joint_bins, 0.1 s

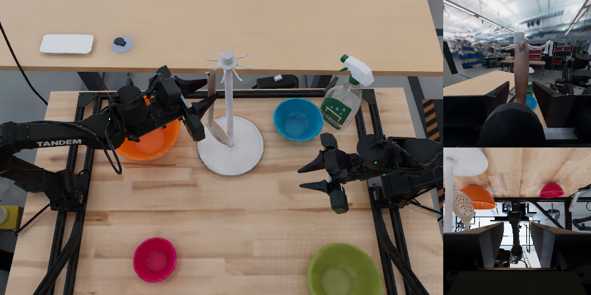R joints 1 39 32 -23 0 0, -3 -186 209, -1 87 -49, -100 -1 0, 33. L joints 17 77 55 23 -12 1, 163 40 351, 48 -87 1, -87 -48 -1, 41. Camera -298 3 1022, 42 1 -91, -1 -100 -2

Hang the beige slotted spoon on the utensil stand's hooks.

128 128 128 128 128 128 108 126 118 121 125 126 128 166
